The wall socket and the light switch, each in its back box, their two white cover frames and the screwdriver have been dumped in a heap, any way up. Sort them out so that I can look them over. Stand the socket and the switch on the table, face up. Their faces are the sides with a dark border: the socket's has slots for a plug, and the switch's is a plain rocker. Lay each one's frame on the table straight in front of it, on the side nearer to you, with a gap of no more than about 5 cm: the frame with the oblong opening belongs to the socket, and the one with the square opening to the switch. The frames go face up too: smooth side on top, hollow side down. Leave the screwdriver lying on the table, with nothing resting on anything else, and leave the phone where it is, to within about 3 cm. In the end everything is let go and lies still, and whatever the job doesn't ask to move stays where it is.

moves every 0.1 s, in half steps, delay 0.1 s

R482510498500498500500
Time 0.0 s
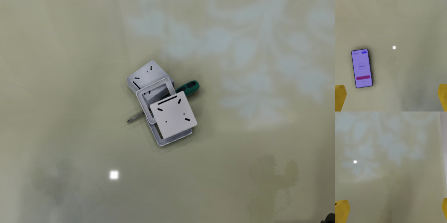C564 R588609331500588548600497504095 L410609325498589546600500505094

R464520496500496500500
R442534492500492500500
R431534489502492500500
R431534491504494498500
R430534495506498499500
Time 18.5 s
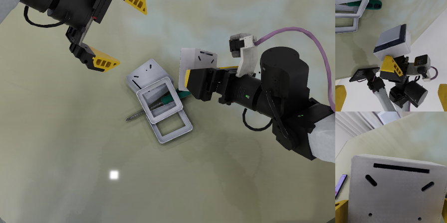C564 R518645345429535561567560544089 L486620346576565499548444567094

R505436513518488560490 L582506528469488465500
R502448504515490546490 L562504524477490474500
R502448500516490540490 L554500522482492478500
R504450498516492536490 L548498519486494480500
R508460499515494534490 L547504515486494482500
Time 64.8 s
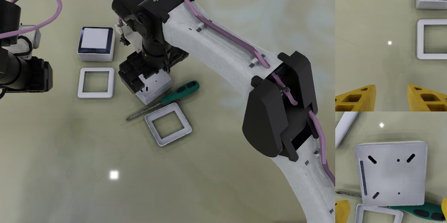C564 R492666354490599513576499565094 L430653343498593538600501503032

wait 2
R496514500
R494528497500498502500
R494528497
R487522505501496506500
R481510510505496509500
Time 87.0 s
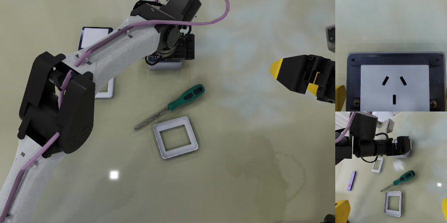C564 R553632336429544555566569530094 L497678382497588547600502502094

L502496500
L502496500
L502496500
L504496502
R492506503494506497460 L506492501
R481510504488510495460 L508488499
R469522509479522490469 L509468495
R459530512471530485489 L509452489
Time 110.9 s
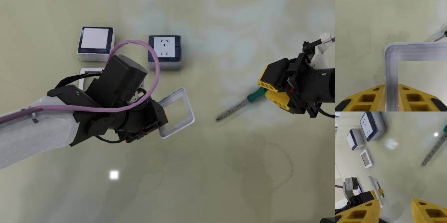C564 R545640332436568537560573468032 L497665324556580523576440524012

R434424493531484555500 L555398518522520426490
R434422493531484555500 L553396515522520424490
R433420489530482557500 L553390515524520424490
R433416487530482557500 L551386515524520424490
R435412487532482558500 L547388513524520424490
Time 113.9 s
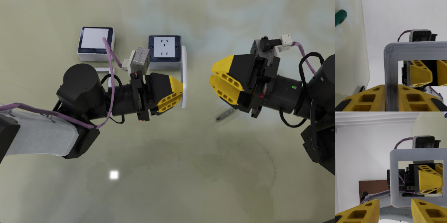C564 R519621328406501533501600499032 L509640331598499518499400501012

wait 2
R486500503
R471498507500502502500
R461500512
R464506520
R472504523498508502500
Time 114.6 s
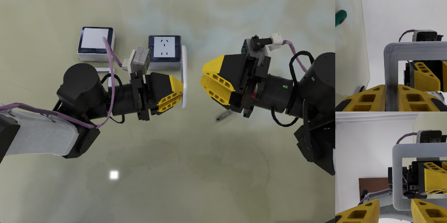C564 R514621327405501530500600499032 L509640331598500518499400501011

R478500522500508502500
R482498516502506502500
R484500516
R484502516
R482502514
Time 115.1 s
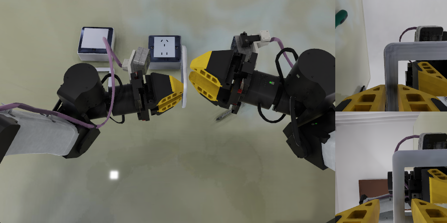C564 R510621329405500532500600499032 L509641331598500518500400501011

R482502514
R489504513
R493504511
R497504510
R497504508
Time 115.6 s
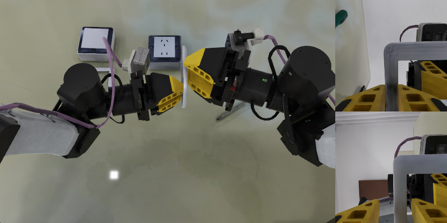C564 R507620331405500532500600500032 L509641331598500518500400501011

R499504508
R497504508
R499504506
R500502504500502500468
R500500502500502500468
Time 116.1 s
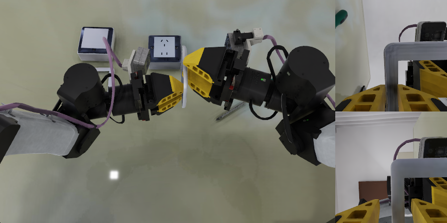C564 R507621331406500533500600499022 L509640331598500518499400501011

R500498500500500500488
R500498500500500500489
R500498500500500500489
R500498500500500500489
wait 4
L500502498498500500522
L500502500498500500522
L500502500498500500517
hold
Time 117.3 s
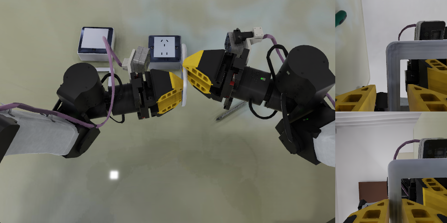C564 R507621332406500533500600500012 L509640331598499518499400500032

R500504498
R500504498
R508504497 L486502497
R516504498 L473502493
R524508498500500496490 L447504489
R532514499499500494490 L425502484
R522530502500498480490 L419496488503500508500
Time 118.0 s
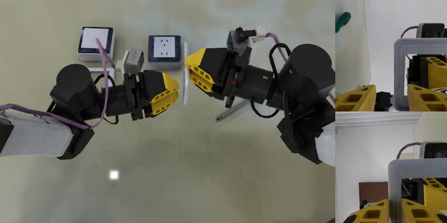C564 R508620332406500534500600500012 L504641331598501520500400502032

R508548505499496468490 L423490490507502515500
R491562509498496456490 L430488497507502529500
R485566513499496450490 L433502503504502543500
R480578516498498443490 L435516509499500552500
R480596518496498439490 L434522513496500556500
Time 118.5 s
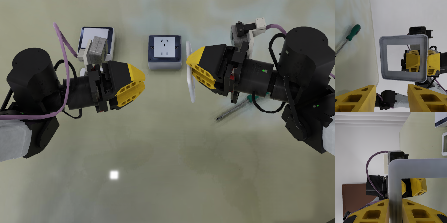C564 R508624335407516534518598502012 L488634334596510526512401495032

R484604518494500437490 L426534500492498558500
R488602519495502435490 L419542490490498559500
R490596517496502437490 L410538475490496559500
R490590517498502439490 L407530466494496558500
R501576510497502451490 L429526465493500546500
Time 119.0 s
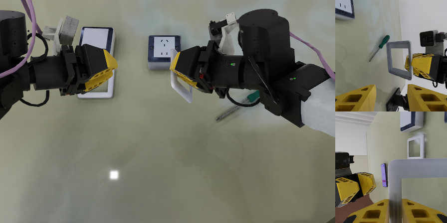C564 R502636340418546534550587501012 L473633338586539532543410495032

R503572510497500453490 L430522459494500542500
R503568510497500453490 L424518456494500542500
R499560512498500458490 L426512460496500538500
R499564510496500457490 L422502460500500538500
R501568510497500453490 L420502456500500540500
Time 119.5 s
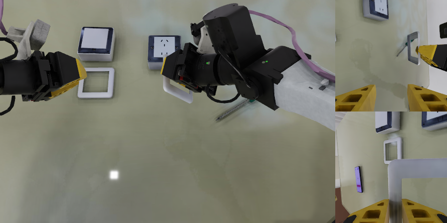C564 R499645342432565534570572502012 L459633333572559535564423497032

R501562512496500457490 L426504458498500536500
R499568512497500451490 L434502461499500534500
R501574512495502447490 L443504464497502530500
R499580514496502441490 L461506472496502522500
R503584514496502437490 L478506480497504514500
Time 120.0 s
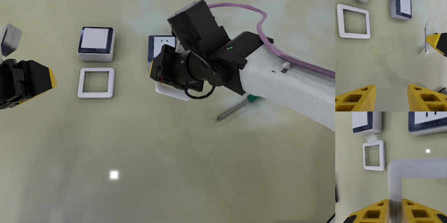C564 R494653346450579534585553502012 L446632328558572538578438498032

R509586513497502435490 L491504487497504508500
R511584513495502433490 L495502491
R515584512495502433490 L497500494
R517584510495502433490 L498498496
R528586501494502443490 L498496496
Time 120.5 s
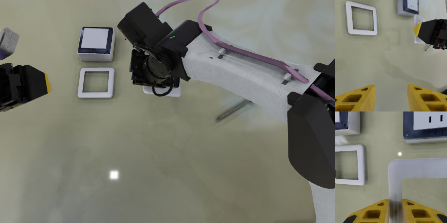C564 R487664351477591535597524502012 L444633326555575537581441498032

R535582495493502453490 L498496498
R539572492494502463490
R533554495495502471490
R527546495496500479490
R521544494496500483490
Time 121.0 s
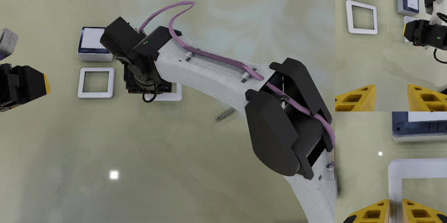C564 R488674352494594535600506501012 L444633326555575536581442497032

R521546492495500485490
R521550492495500487490
R521554490493500487490
R523552488493500485490
R523552488493500485490
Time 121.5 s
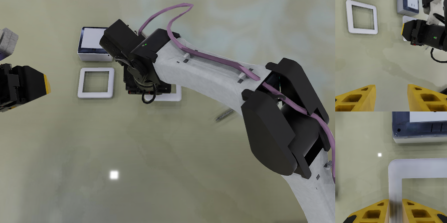C564 R488675353495593536600505501012 L444633326555575536581442497032

R523554488493500485490
R524550486493500485490
R525548487493500485490
R525544487493500485490
R525542487491500485490
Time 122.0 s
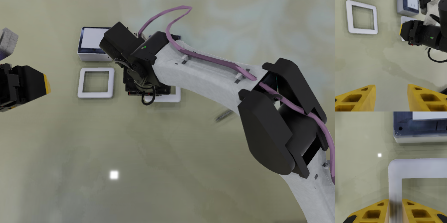C564 R488677353495593536600505501012 L444633326555575536581442497032

R525540487491500487490
R525540487491500485490
R524536486493500487521
R519526490495500489521
R513512493497500494517
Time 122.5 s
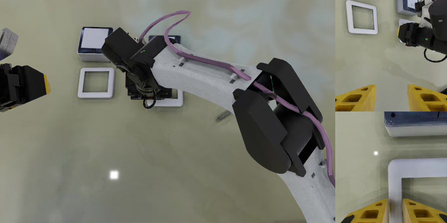C564 R490682352499594534600501501023 L444633326555575536581442497032

R504500498
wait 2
R498496502
R498496504
R498496504
R498496504
R498496504
R498496504
R498496504
R498498502
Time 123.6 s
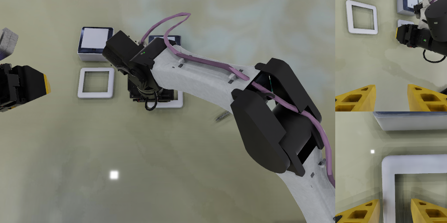C564 R491682351501594533600499501031 L444633326555575536581442497032

hold
hold
R500486498 L500500500500500498540
R501474494 L500500500500500498540
R503448490 L502500500500500498540
R507426487 L502500500500502498524
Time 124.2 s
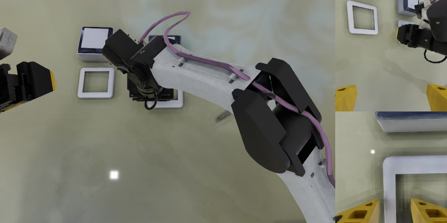C564 R491682351501595533600498501031 L444633326555575537581442498076

R530414483 L502500500500502500514
R550404481506500505500
R558408482507500507500
R570424481508498505540
R578440488508500503540
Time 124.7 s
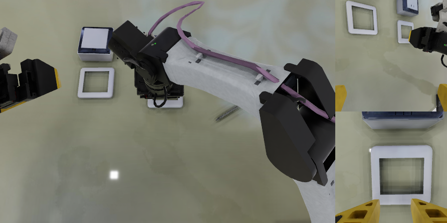C564 R497670347501595533600498502041 L444633326555575537581441498094

R584450486506500501540
R559454492508498503523
R557450494510498505513
R563448492512498505500
R578446488510498505500 L502504498
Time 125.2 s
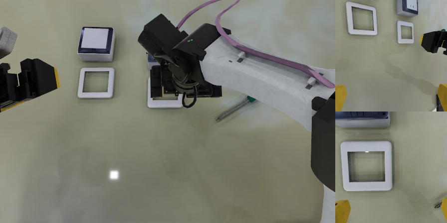C564 R511664344503594533600496502093 L444632326555575537581441497094

R561450492510498505500
R559450492510498505500
R562456488508496505500
R576456482508498503500
R562460486508498505500
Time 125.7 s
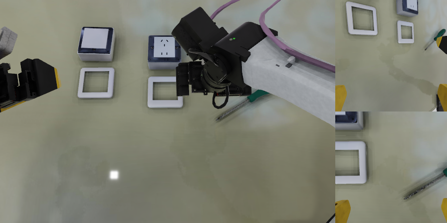C564 R525657343503593537600496502093 L444633326555575537581442497094

R558458484508496505500
R562462480506496505500
R577462476
R558466480
R557466478504494504500
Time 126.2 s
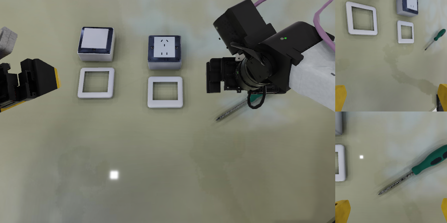C564 R539649341503591541600497500093 L444633326555575537581442497094

R559470474502492502500
R573468469502494502500
R557470476502494504500
R553470473502494504500
R549476473500492504500
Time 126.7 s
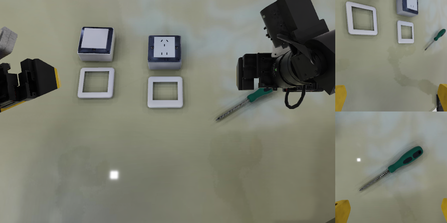C564 R553643339503590543600496500093 L444633326555575537581442497094

R553478473500494504500
R547478475502492504500
R532482477502492504500
R524488478502492504500
R516492482500492504500
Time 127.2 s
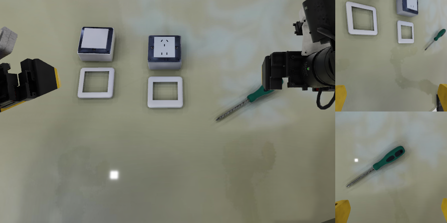C564 R563638337503590544600496501093 L444633326555575537581442497094

R514492483501494506500
R512492483501494506500
R510490485503496506500
R510490485503496506500
R509490487503496506500
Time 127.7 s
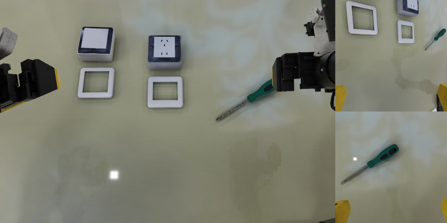C564 R567636336503590544600495502093 L444633326555575537581442497094

R505492488503496506500
R499494490503496506500
R493494491503496506500
R493496491503498506500
R493496491503498506500
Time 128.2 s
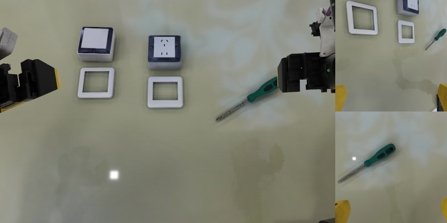C564 R569636335503590544600495503093 L444633326555575537581442497094

R495496493503498506500
R496498496
hold
hold
hold
